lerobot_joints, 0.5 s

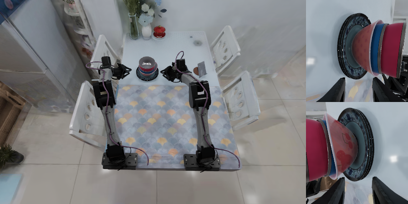R joints 10 146 113 -7 -36 54, 609 -18 83, 50 69 -52, -16 -51 -84, 30. L joints 13 148 123 -30 52 -32, 609 232 102, 52 -69 -50, 16 -50 85, 31. Camera -191 31 976, 52 2 -85, 2 -100 -1
{"right_j1.pos": 10.0, "right_j2.pos": 145.7, "right_j3.pos": 112.8, "right_j4.pos": -7.3, "right_j5.pos": -36.4, "right_j6.pos": 53.5, "right_grip.pos": 34, "left_j1.pos": 12.7, "left_j2.pos": 147.9, "left_j3.pos": 123.4, "left_j4.pos": -30.0, "left_j5.pos": 52.2, "left_j6.pos": -31.8, "left_grip.pos": 34}

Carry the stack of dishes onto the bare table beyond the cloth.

{"right_j1.pos": 9.6, "right_j2.pos": 143.4, "right_j3.pos": 111.9, "right_j4.pos": -8.1, "right_j5.pos": -34.7, "right_j6.pos": 53.4, "right_grip.pos": 35, "left_j1.pos": 12.8, "left_j2.pos": 147.9, "left_j3.pos": 123.2, "left_j4.pos": -29.9, "left_j5.pos": 50.5, "left_j6.pos": -31.6, "left_grip.pos": 35}
